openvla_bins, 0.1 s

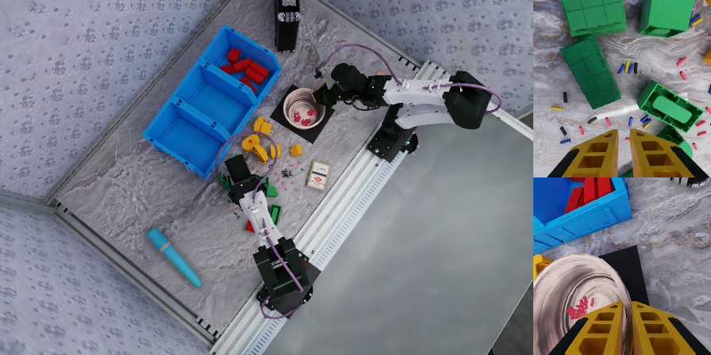R 163 -280 1305, -65 -12 75, 63 -64 44, 6. L -60 47 1249, -5 5 100, 77 -64 7, 10. Camera 1290, 1 -20 -98

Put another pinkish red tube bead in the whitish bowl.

128 128 128 128 128 128 5 124 135 131 124 129 122 23
